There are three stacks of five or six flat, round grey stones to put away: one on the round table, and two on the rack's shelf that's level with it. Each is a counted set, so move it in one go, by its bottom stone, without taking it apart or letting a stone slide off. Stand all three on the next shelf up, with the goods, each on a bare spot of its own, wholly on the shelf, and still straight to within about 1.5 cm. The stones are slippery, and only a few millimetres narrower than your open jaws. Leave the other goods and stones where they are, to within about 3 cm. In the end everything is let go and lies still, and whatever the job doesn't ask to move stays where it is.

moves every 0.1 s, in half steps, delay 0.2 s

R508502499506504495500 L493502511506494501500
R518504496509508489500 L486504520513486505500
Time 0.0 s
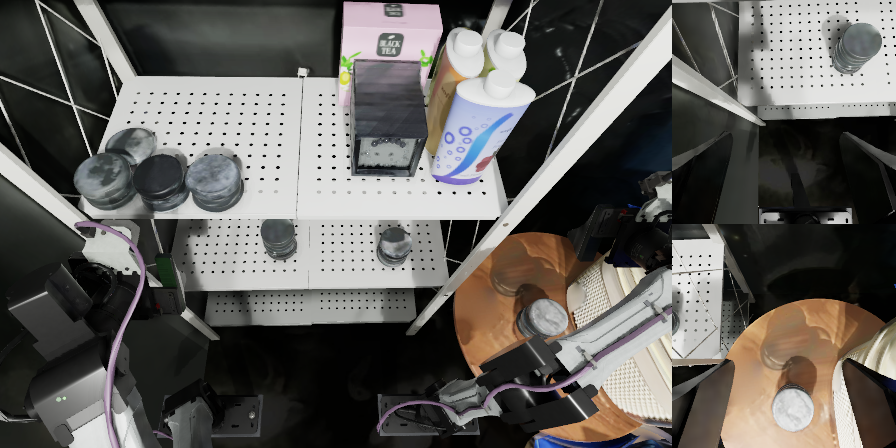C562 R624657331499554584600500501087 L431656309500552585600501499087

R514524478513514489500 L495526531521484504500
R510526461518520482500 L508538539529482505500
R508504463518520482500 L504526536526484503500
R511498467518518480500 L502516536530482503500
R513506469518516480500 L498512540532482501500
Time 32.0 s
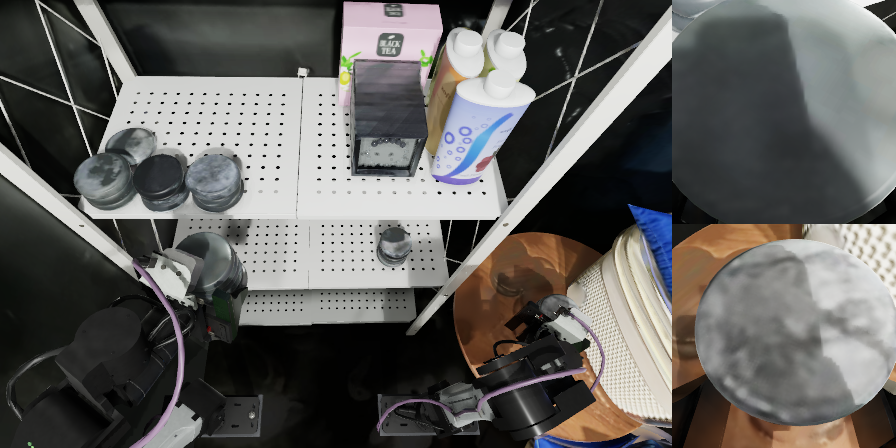C562 R628723308562529573576498435083 L463639304536528589592501462082

R502494502 L558426597490492503490
R502496500 L562438610490492503490
R504494500 L556464613492492503490
R502494500 L546484610492490503490
R502494502 L535490601494492501490
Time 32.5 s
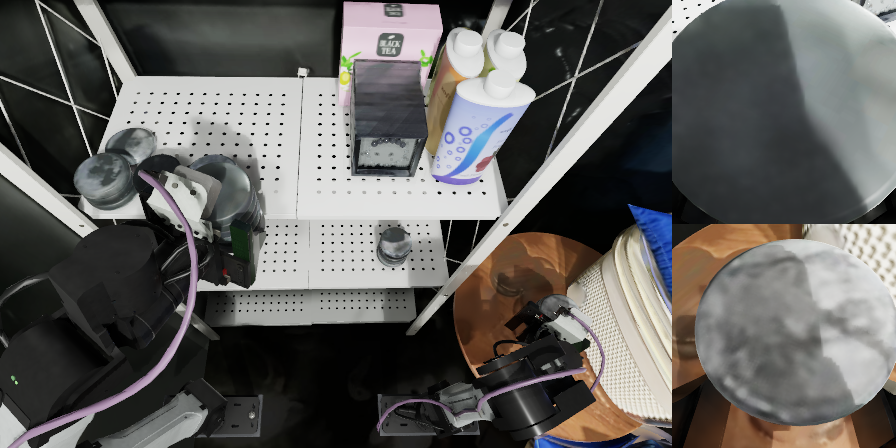C562 R628723308562529573576498435083 L473618320534528590593501464082

R502496502 L530490577496496498490
R502496500 L529494582498496498490
R502496500 L530500591498496498490
R502494500 L531500609500496498490
R502494502 L532506593
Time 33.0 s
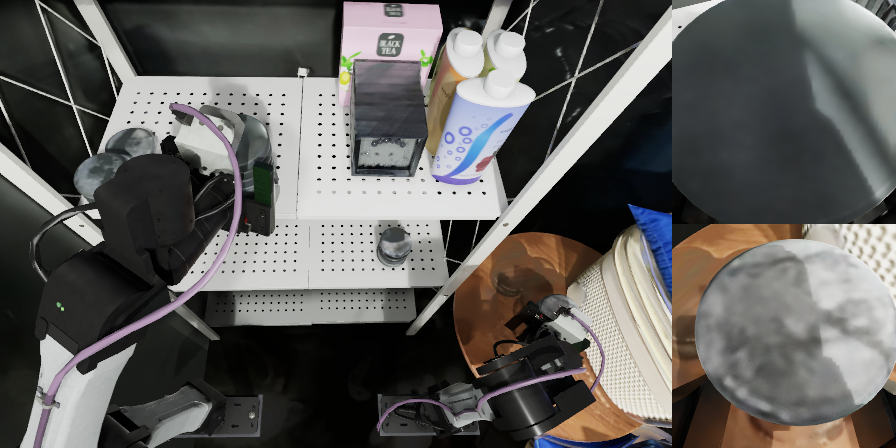C562 R628723308562529573576498435083 L475615332528530591595501470082

R502496502 L530512597500498498490
R502496500 L527508602502498496490
R502494500 L522500616506496495490
R502494500 L520496598508496495490
R502494502 L522504600508498495490
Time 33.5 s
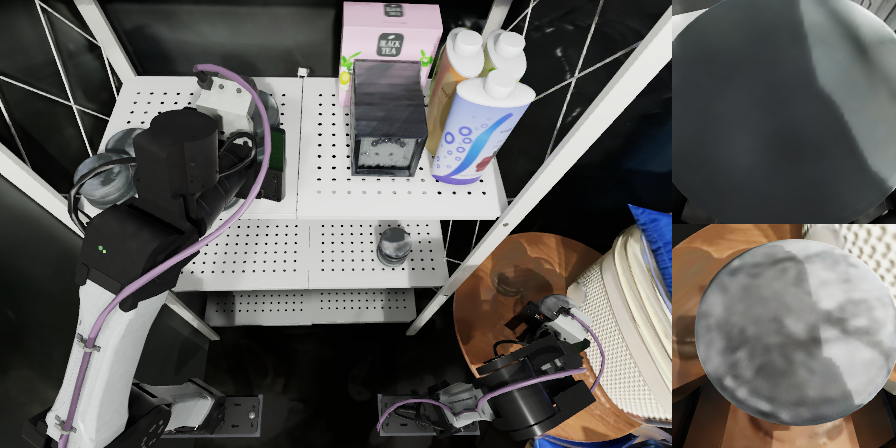C562 R628723308562529573576498435083 L475617347522534592597502476082

R502496500 L520508600508498495490
R502494500 L516508615510496495490
R502494500 L514502599510496495490
R502496502 L516510601510498495490
R502496502 L514512601508498497490
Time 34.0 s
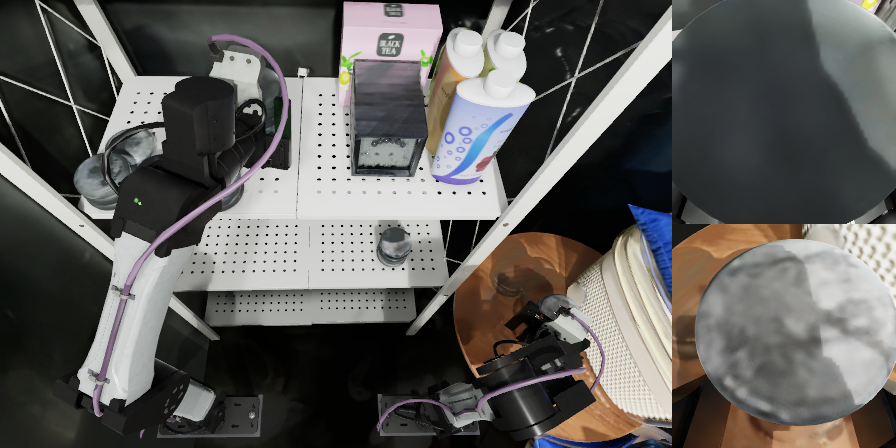C562 R628723308562529573576498435083 L475621361517534592598501481082

R502496502 L512512613510496495490
R502496500 L510506597510498495490
R502496500 L510514597510498497490
R502496500 L510518597508498497490
R502494502 L509516604510498497490
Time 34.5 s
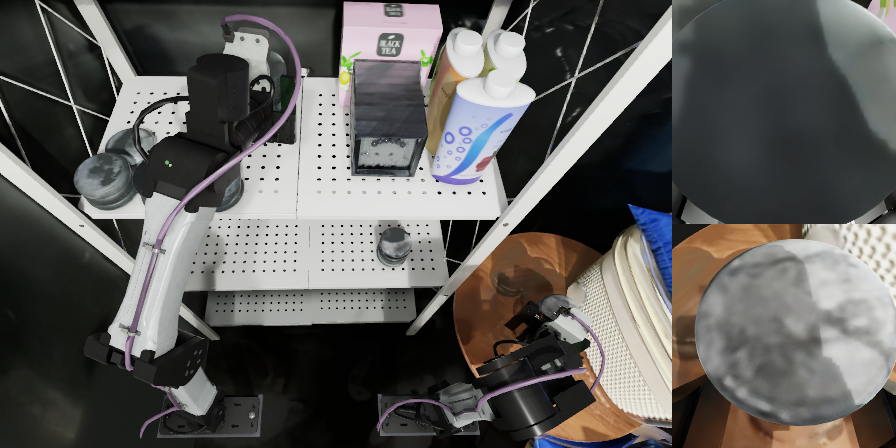C562 R628723308562529573576498435083 L475626374513536592599502485082

R502494502 L507518608512496495490
R502496500 L506522600510496497490
R504494500 L506514582510498497490
R502494500 L507516566510500497490
R502494502 L505516550510500497490
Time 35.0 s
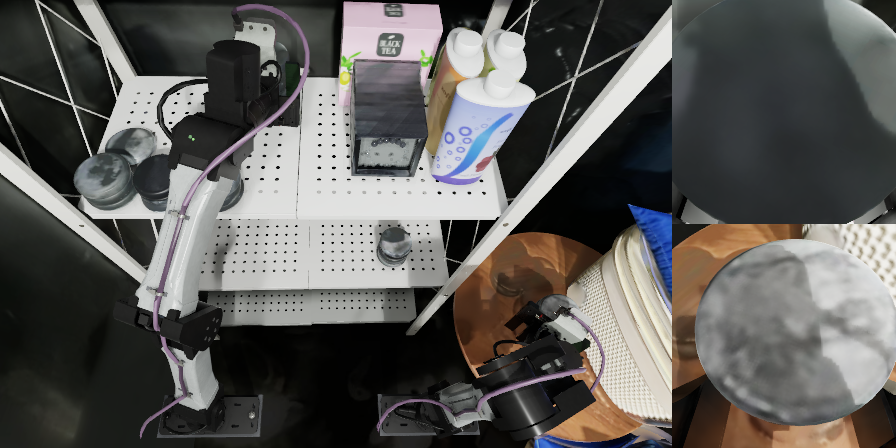C562 R628723308562529573576498435083 L475631387510536593599502489082

R502496502 L502512542510500497490
R502496502 L502520536508500497490
R502494500 L501518528508500497490
R502494500 L500510522508500497490
R502496500 L497494512510502497490
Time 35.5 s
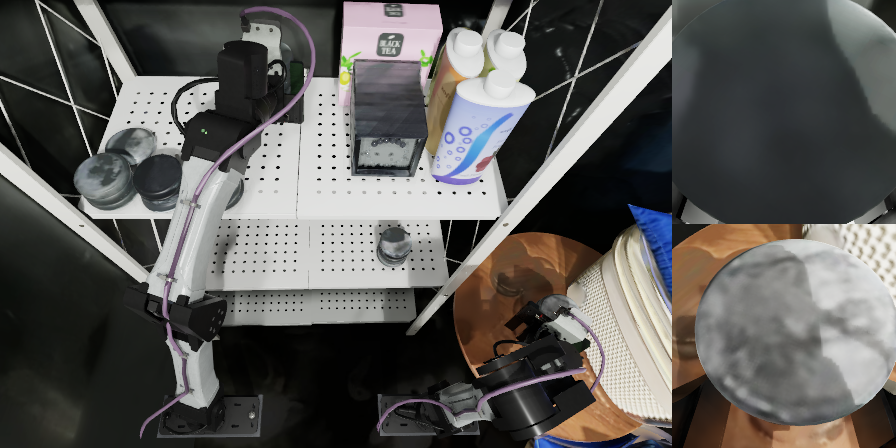C562 R628723308562529573576498435083 L476636392510536593599502489082

R502496502 L495484507512502497490
R502494502 L494490503510502497490
R502494502 L492494501508502497490
R502494500 L492494501
R502494500 L494496501
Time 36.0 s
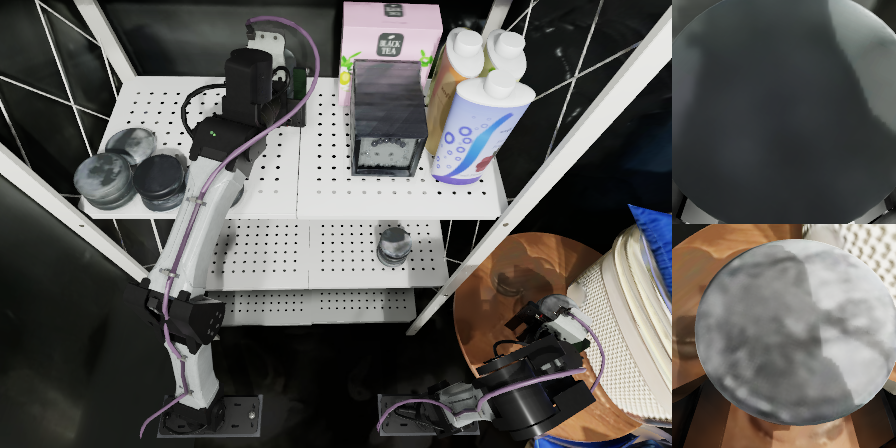C562 R628723308562529573576498435083 L477639394510535593599502489082

R502494502 L494496501
R502496502 L494496501
R502494502 L494496501
R502494500 L494496501
R502494500 L494496501
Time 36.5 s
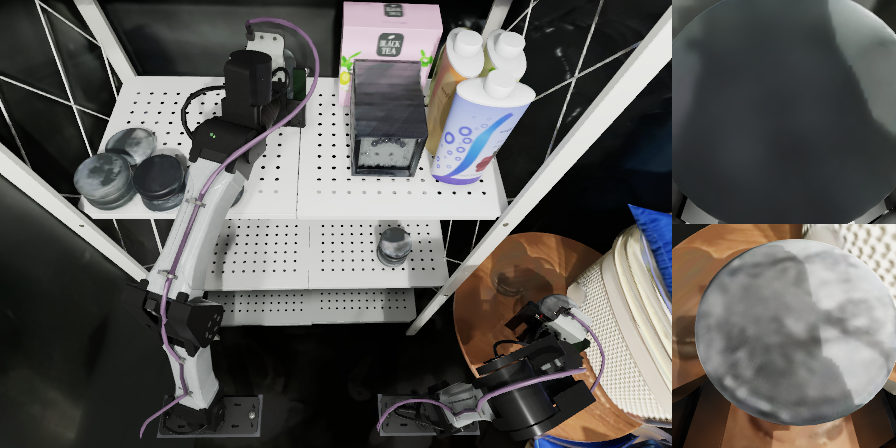C562 R628723308562529573576498435083 L477639394510535593599501489082

R502496500 L496496502
R502496502 L498496504
R502494502 L502496504
R502496502 L502496504
R502494500 L502496504
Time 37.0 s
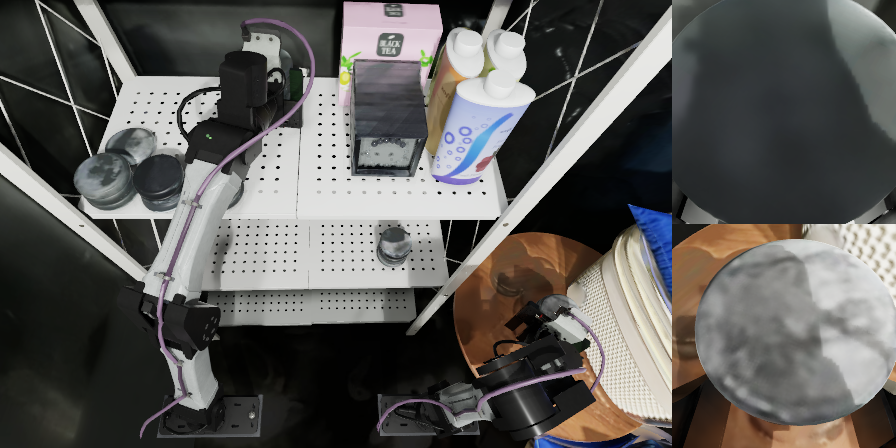C562 R628723308563529573576498435083 L476639394510534593599501489082

R502494500 L502512500496500500490
R502496500 L499526494488500503490
R502494502 L497542488482500504490
R502494502 L496556482477500506490
R486508497497500510490 L496556482477500506490
R471522493490500521490 L496556482477500506490
R449514489487500529490 L496558482477500506490
R431510489484498536490 L496558484477500506490
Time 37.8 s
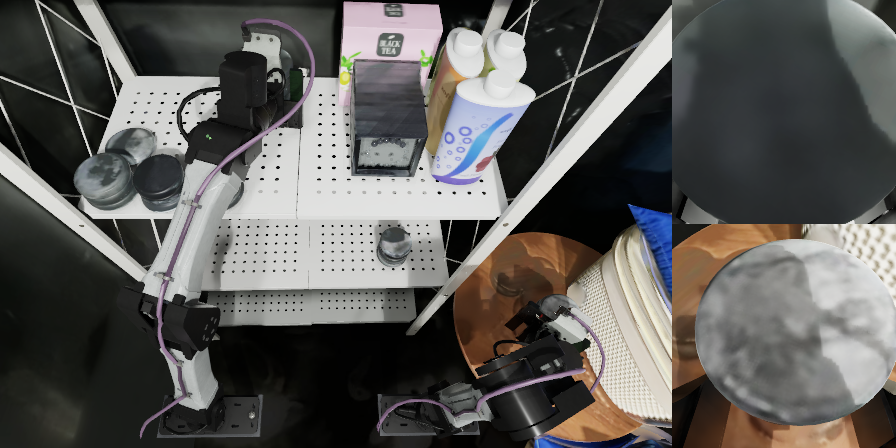C562 R628722308563529572576499435083 L476639394510534593599501488082

R419496492484494536490 L496558484477500506507
R413492495485492534490 L496558484479500506500
R413490493485494534490 L496556484479500506514
R417482493485494532490 L497556486479500506505
R435486493487496528490 L499558490479500506500
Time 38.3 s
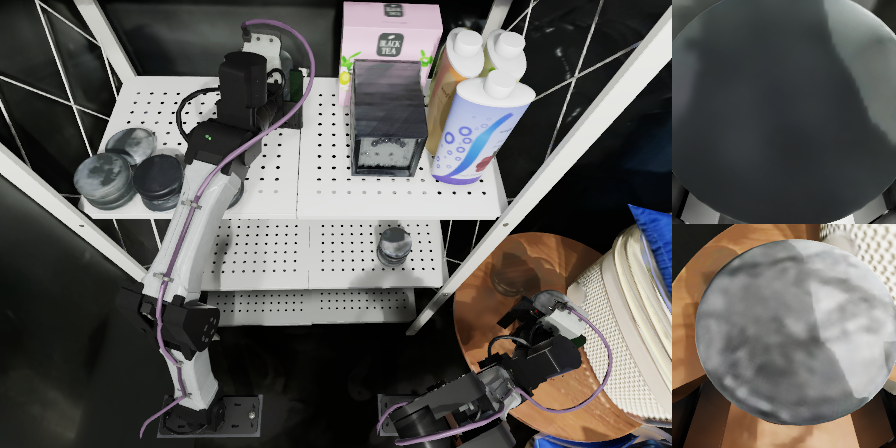C562 R618714307559535573578500437083 L476639393511535593599502488082

R441474492490498523490 L499568492477500506500
R441464492490498519490 L499570488477498506500
R437454492492498517490 L498564484479498506500
R439438494495496513490 L498554478483498506500
R443430492495498509490 L497548472484500506500
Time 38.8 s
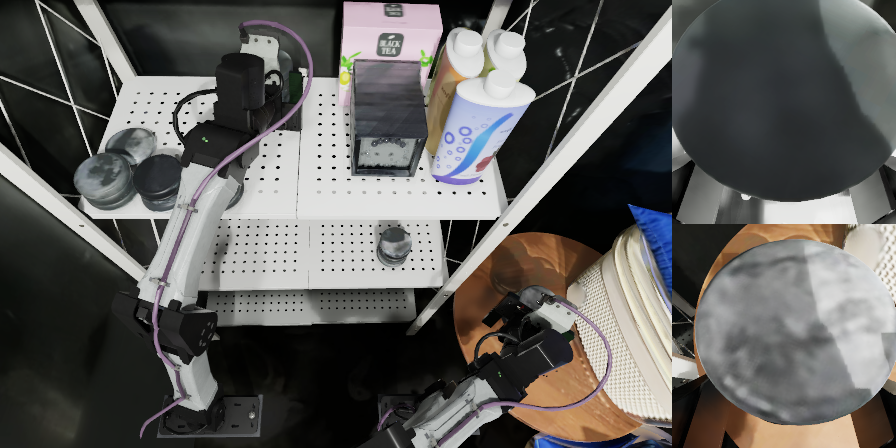C562 R606706307554540574580502440083 L475639391511535593599502488086

R445430490495498509490 L497548470484500506500
R457452488493500511490 L500546480484500506500
R458452486495502509490 L502548480484500506500
R456448484495504509490 L502550476483500506500
R450434485495502507490 L501552468483498506500
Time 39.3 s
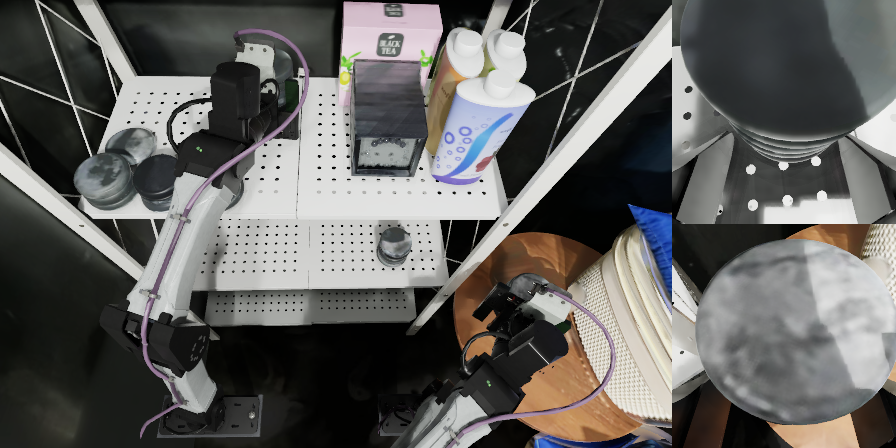C562 R596691307551538577583500444083 L474640387510536593599501488086

R463438488 L501552474483498508500
R468432485500504502490 L500552466479498508500
R470432481498506502490 L502552460477500508500
R462428480496506502490 L503550447475500511500
R472438483498506502490 L505552451475502511500
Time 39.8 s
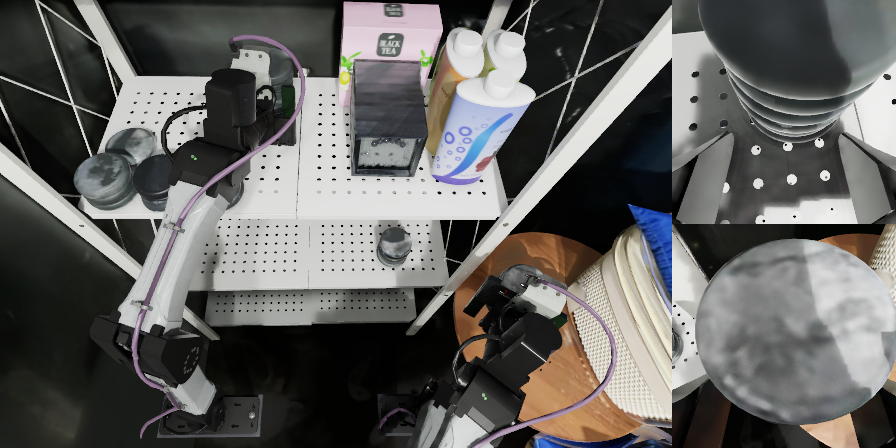C562 R588679307548537579585500448083 L472640383510537592599501489086

R470426485500506500490 L513526450475502509500
R468420483498506500490 L519500450475504509500
R460412482496504500490 L519464430483504506500
R462408486498502500490 L518448418492502503500
R486432483496512498490 L507484411486502505500
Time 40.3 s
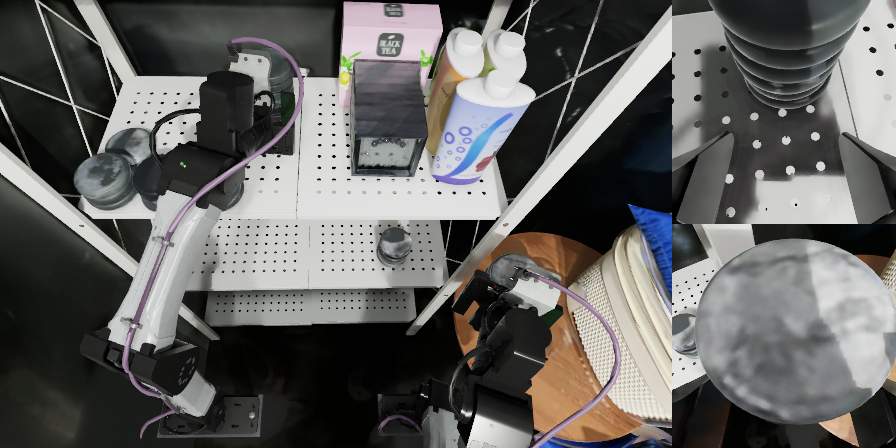C562 R574662307538533587592500460083 L474631373512538592599502486086

R502456480490518497490 L496496406484500506500
R510474481485522495490 L488490405486500503500
R518490482483522494490 L491500433486498503500
R511484489485518491490 L491508433486500503500
R501478490487514489490 L489516429486500505500
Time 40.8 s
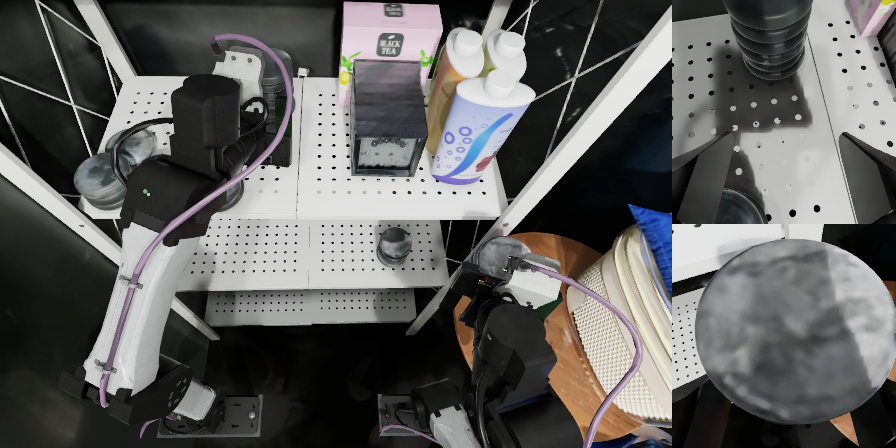C562 R565648306529530591595503469083 L474621357515537592599501483086

R497474492487510487490 L488524427484502506500
R484468502491506487490 L484528427484502506500
R484472504490510483490 L483534437483502506500
R477468506490506479490 L486544441481502506500
R494484505490512477490 L496550462479502508500
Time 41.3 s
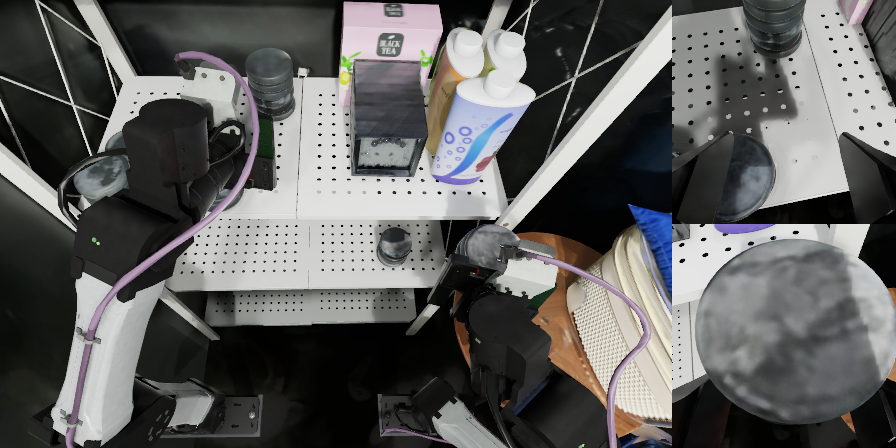C562 R556639307518531593598507479083 L469616343517533593598500482086

R497490508491514475490 L497552466481504508500
R491492511491510473490 L497550466481504506500
R475482515493504473490 L492550461481506506500
R482486516495506472490 L495540466483506506500
R476494521495508470490 L493540469483508506500
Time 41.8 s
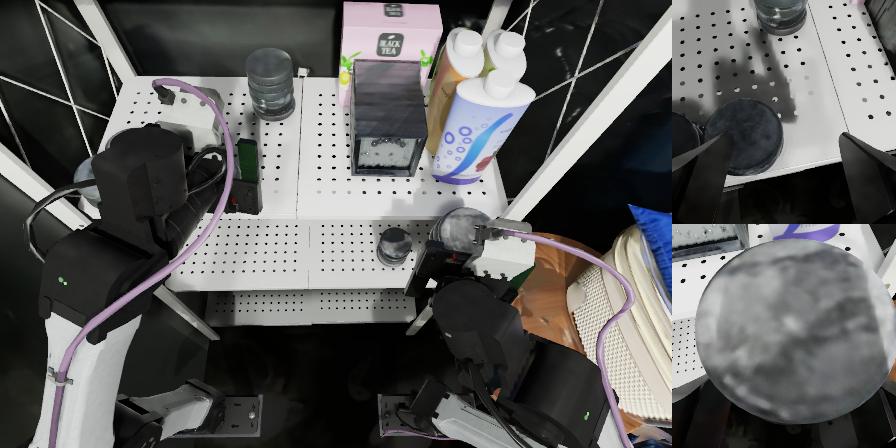C562 R546633309509532594599509488083 L466617336517535592598501482086

R473496527495508472490 L493544471483508506500
R463488532497508474490 L489550469481508508500
R482492524500510476490 L496548478481508508500
R473492527502508478490 L494546481483510510500
R465494534502506478490 L492548483483510510500
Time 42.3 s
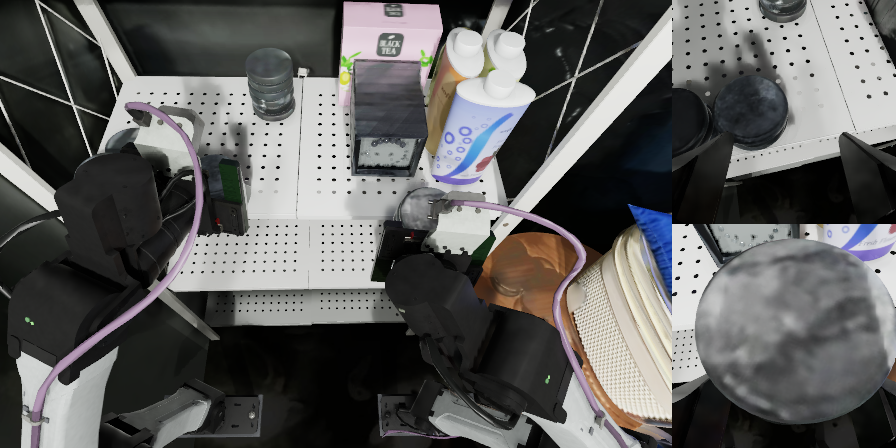C562 R532629315502534594600507495083 L463616328519534592598499480086

R454490541502506478490 L490552481483510510500
R441492550502504480490 L490548479485512508500
R437498553500504480490 L492546479485512508500
R437502553500502482490 L492544483485512508500
R439504555500502482490 L495546488485512508500
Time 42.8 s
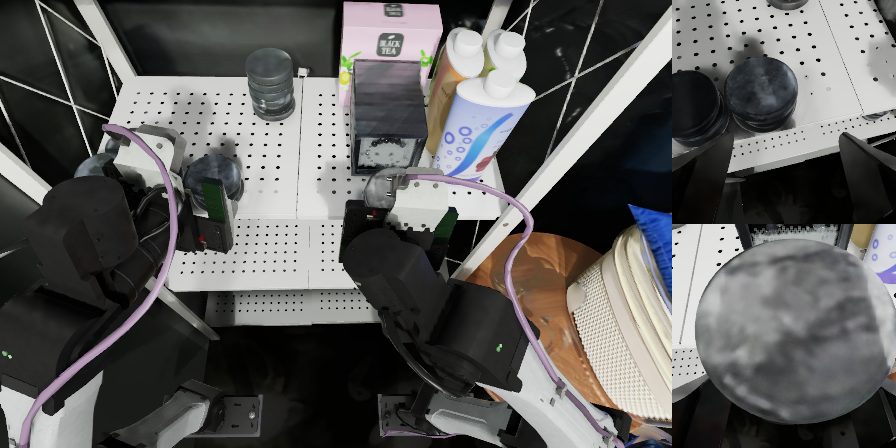C562 R519627322500533595600506498083 L458618323520533592598500479086

R444506558500504482490 L495550490483512508500
R444504560500504482490 L497550492483512506500
R469504547500506484490 L504542496483512506500
R473508551500506484490 L504542498482512504500
R472510557498506484490 L502544498482512504500
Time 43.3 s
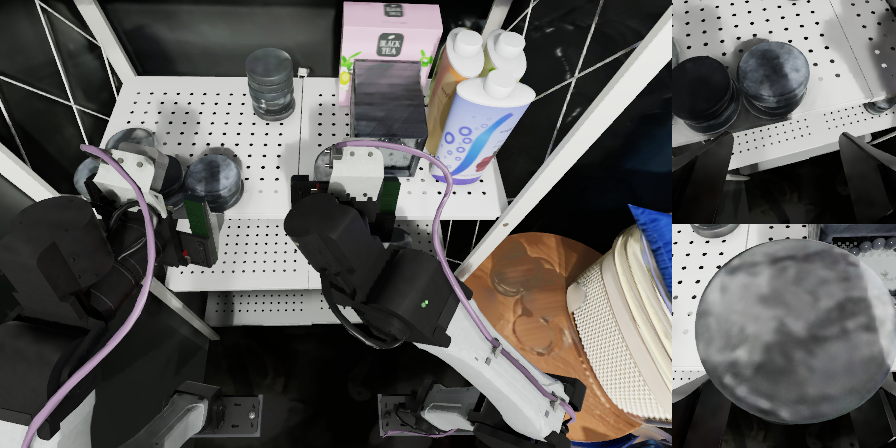C562 R505627330495533594600505504083 L454619320521533592597501477086

R463508568501506486490 L495548494482510504500
R470510557501506486490 L501546494482510504500
R470520559499504486490 L504544496484510504500
R473520567499504486490 L502544498484510504500
R472514581501504488490 L496546498482508502500
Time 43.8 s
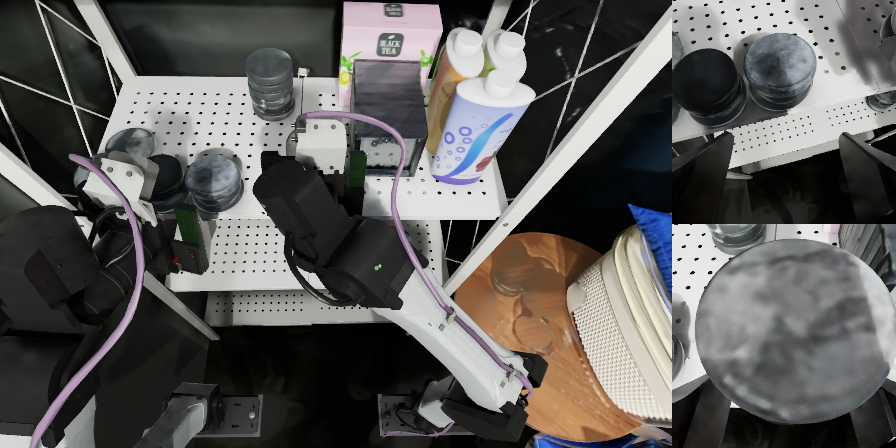C562 R494628340493533594600503507083 L452620317523532592597502476086

R481512568501506490490 L500540502484508502500
R487514570501504490490 L502540502484510502500
R492514575499502490490 L502544500482510502500
R493510587501504492490 L498542500484508502500
R500510595503504494490 L498544498484510500500
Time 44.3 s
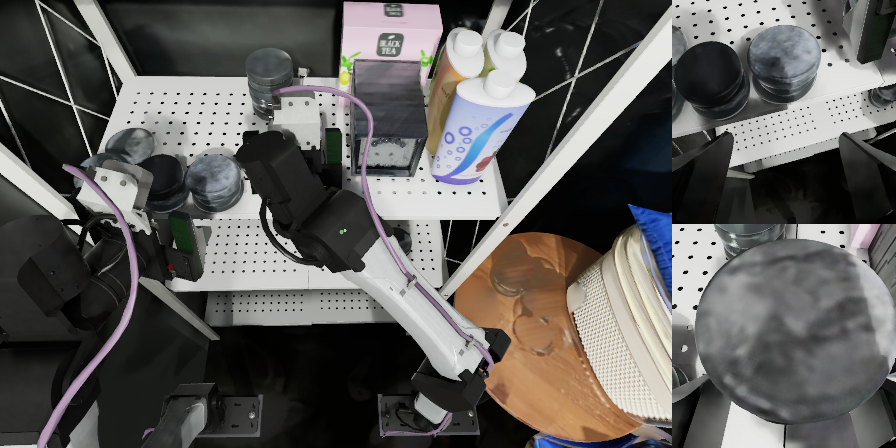C562 R488631353491534594600501509083 L450622316522532592597502476086

R503514586503504494490 L498546498484510500500
R504514562501504494490 L500542500484510500500
R507516546501504494490 L504542502484510498500
R509516533501506494490 L502540502484510498500
R511512525502506496490 L502540502482508498500
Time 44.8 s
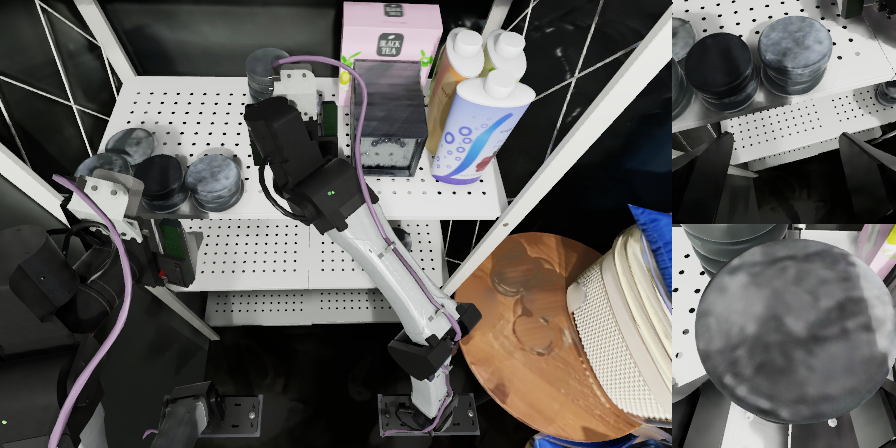C562 R487634368492534594600501508083 L447623315521532592597504476086

R512522521501508494490 L502540502484508498500
R512534517499508494490 L500542500481510496500
R513540513497506492490 L498544500481508496500
R519526504499506492490 L502540502481508496500
R524502500504508496490 L508542501481510496500
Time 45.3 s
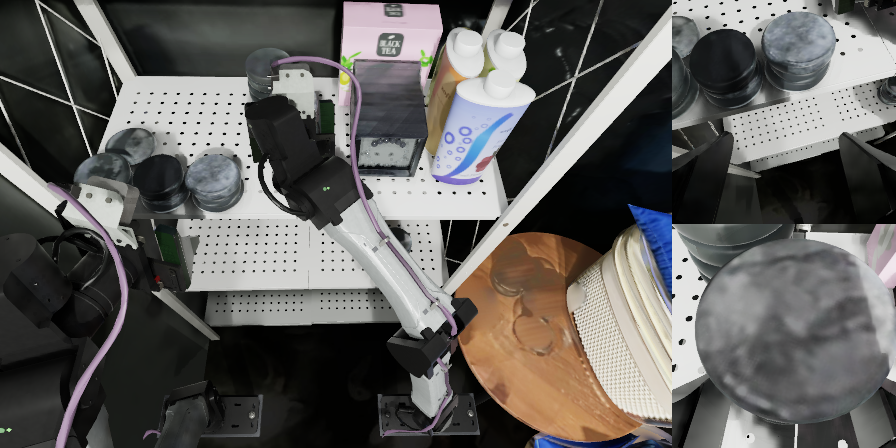C562 R485640371492536593600500509083 L445623314520531593597505478086

R529504493499508494490 L506540501481508496500
R529504493497508492490 L498542502481506494500
R529504493497508492490 L494542501481502494500
R529504493497508492490 L496542502481504494500
R529504493497508492490 L506540501481506494500
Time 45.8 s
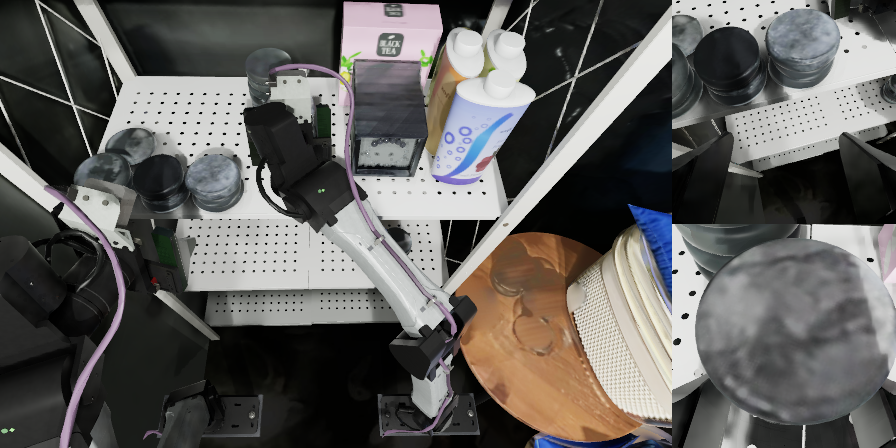C562 R485640372491533594600501509083 L444624313519531593597505478086

R529504493497508492490 L508538503483508494500
R529504493497508492490 L508538503483508494500
R527504493497508492490 L508538503483506494500
R525504493497506492490 L507536505483506494500
R519504494497506492490 L504532504483506494500
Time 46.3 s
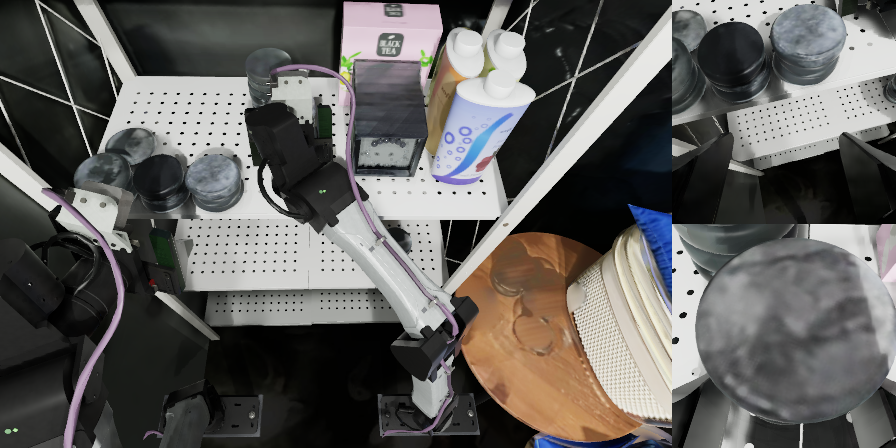C562 R486640371492533594600501509083 L444625313519532593597505478086

R516504494497504494490 L502524504487504495500
R510504495 L502516504492504497500
R504504498 L500506502
R502504498
R500504500
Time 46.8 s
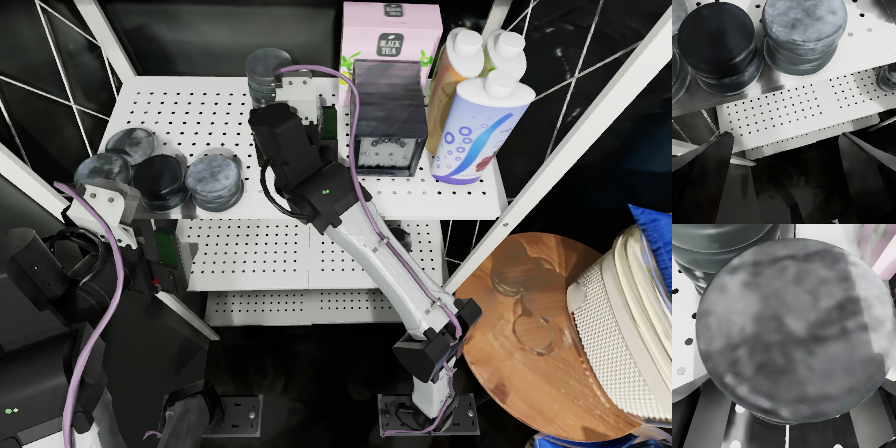C562 R488640371495534594600499506083 L444629314523538590597501475086

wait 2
R500514498496498496490
R502524496491498495490
R501534494487498491490
R503544492483496490490
R501544492485496490490
R501544492485496490490
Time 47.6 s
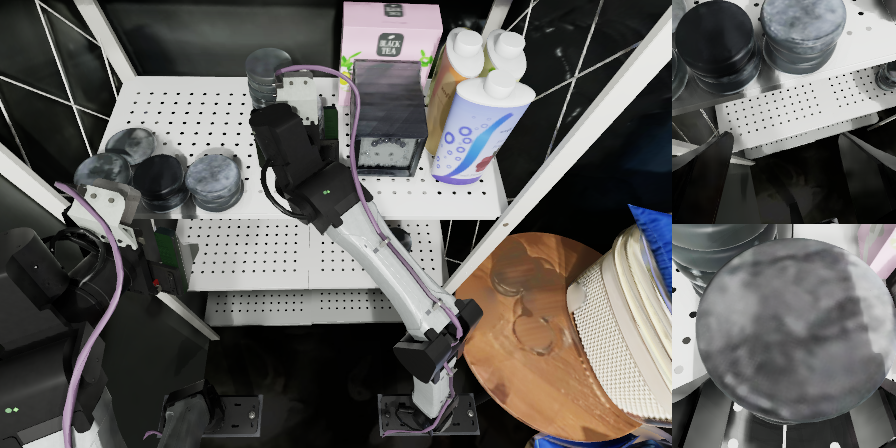C562 R489640371495534594600498506083 L444629314523538590597501475086

R499544494485496490490
R499546494485496490490
R497546494485496490507
R497544494485496491500
R498544496485496491514
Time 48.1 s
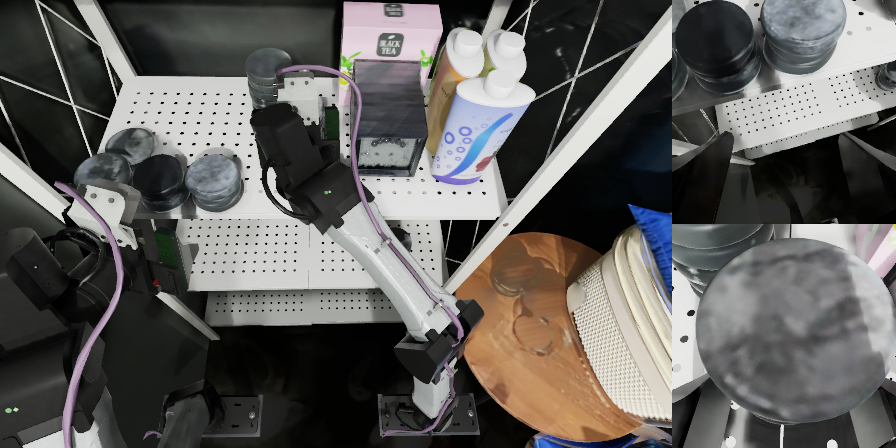C562 R489640370495534594600498506083 L444629314523538590597501475086

R498544496487496491500
R497542488487498491500
R496540480489498491500
R497540472489500491500
R496540464489500491500
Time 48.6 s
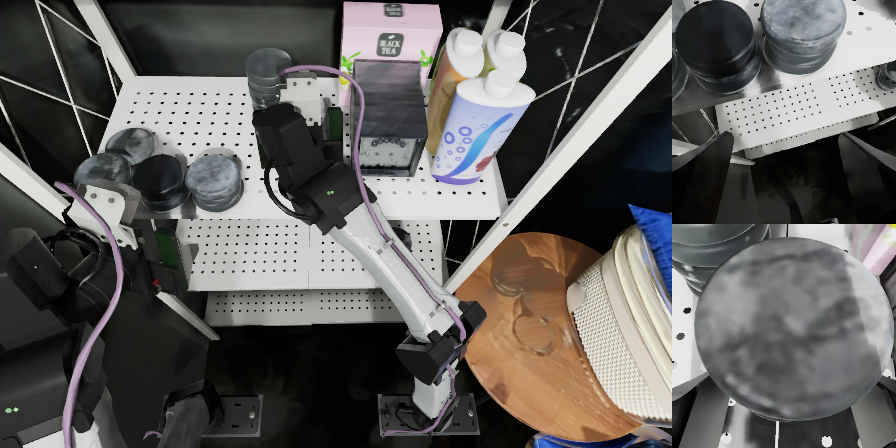C562 R490640369495535594600498506086 L444629314523538590597501475086

R498540460489502491500
R497542454489502489500
R500538438489504489500
R498536424489506489500
R497524416491506491500
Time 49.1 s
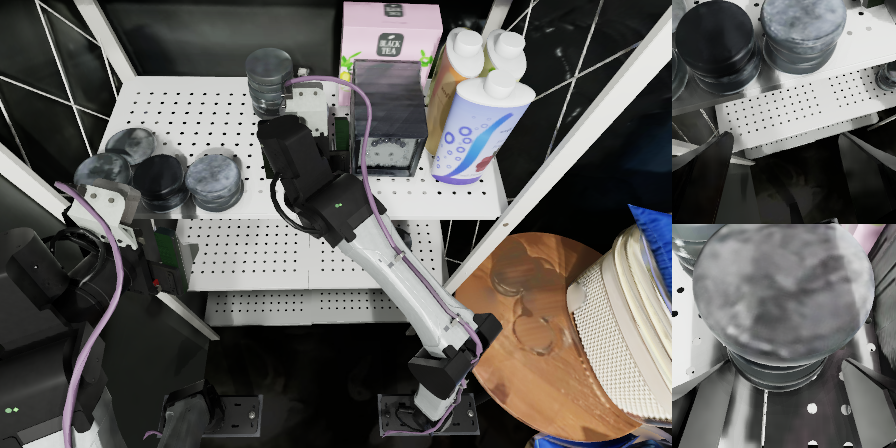C562 R493640362497536593600497505086 L444629314523538590597501475086

R501512413493506493500
R504500417496506496500
R518494422496504500500
R530490424
R539492430498504502500
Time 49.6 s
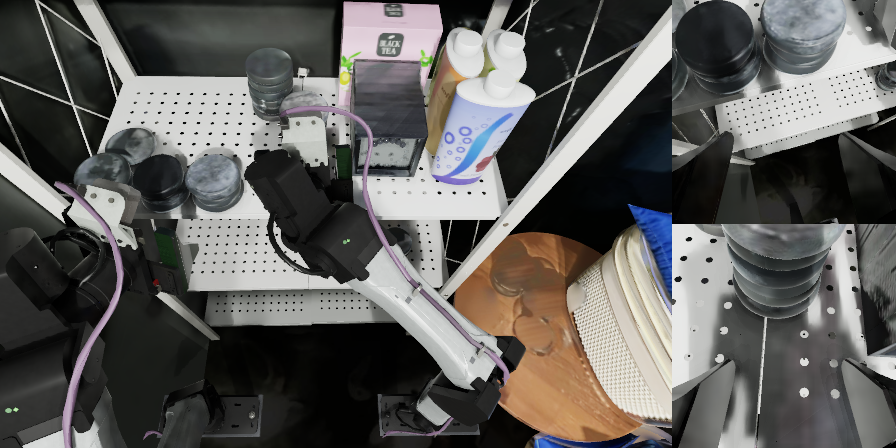C562 R495637345497538593600495506086 L444629314523538590597501475086

R543498433
R546508435496502500500
R546512439
R548518441496502500500
R550522443498502502500
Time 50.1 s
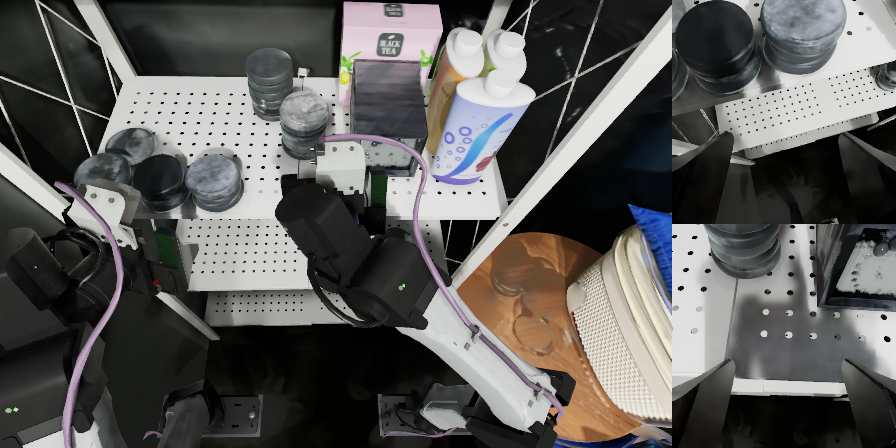C562 R506632332496537593600498506086 L444629314523538590597501475086

R543526451
R538540462501504506500
R533558470503504508500
R518558482503502506500
R504552496509502511500
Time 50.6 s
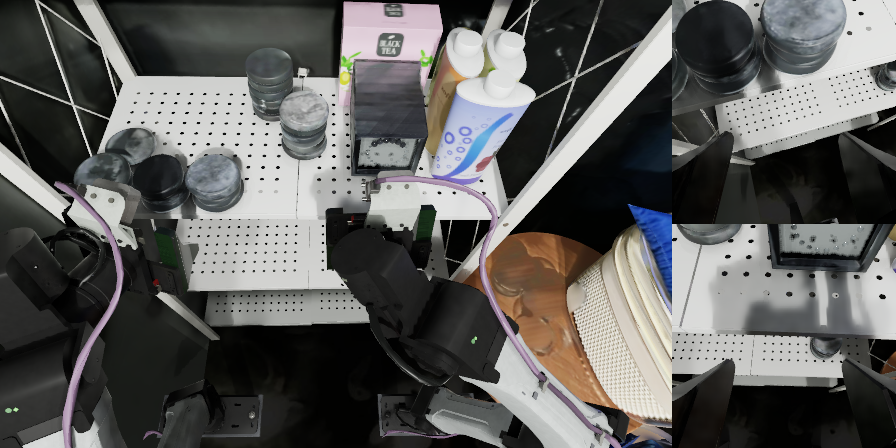C562 R521637319496537593600499505086 L444629314523538590597501475086

R493554509512504515500
R491564513511504511500
R490564519511504511500
R489562525513504511500
R493566527513504511500
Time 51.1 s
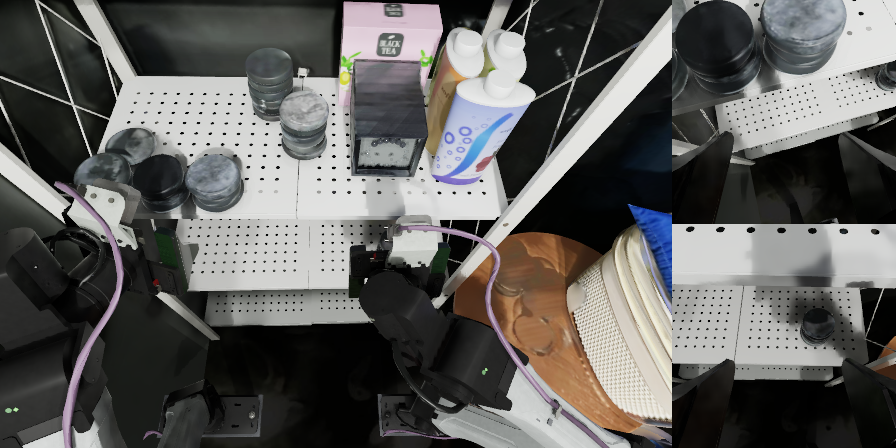C562 R527652316495535593600501505086 L444629314523538590597501475086

R491566529511504511500
R485566530511502511500
R481566532511500511500
R479570532509498509500
R481568534509498511500
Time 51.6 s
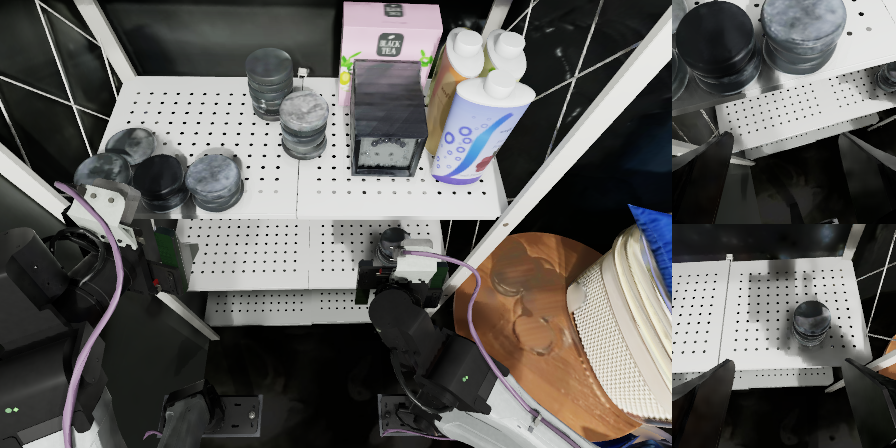C562 R532670319501532595600501499086 L444629314523538590597501475086

R481568534509496511500
R477544529509494511500
R477542531509494511500
R477544535509496511500
R484564538507498509500
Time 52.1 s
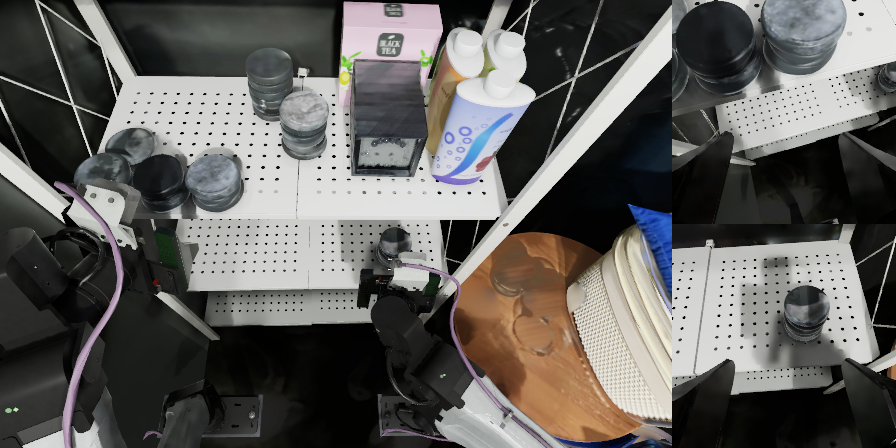C562 R534685322503530595600501496086 L444629314523538590597501475086

R481546530505496508500
R479544534507494509500
R480550538507494509500
R488572541505496508500
R483550532505494508500
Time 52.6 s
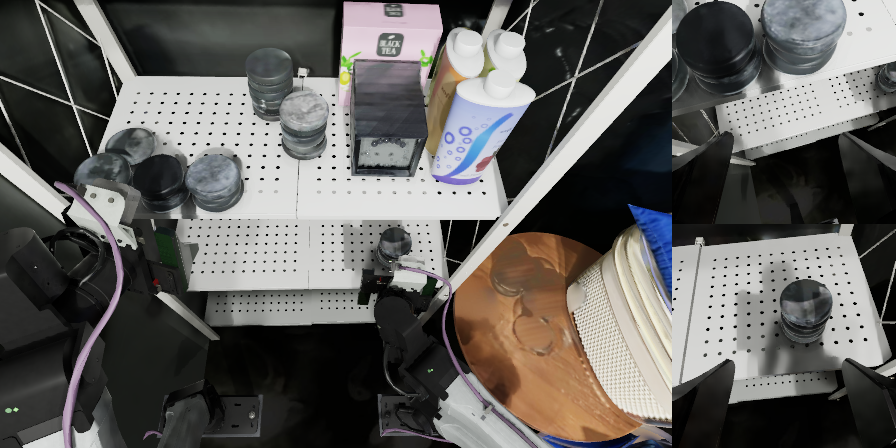C562 R536697327506529595600502492086 L444629314523538590597501475086

R481540534507494509500
R484540536509494509500
R490550537505496508500
R493564533501496506500
R489550533505496508500
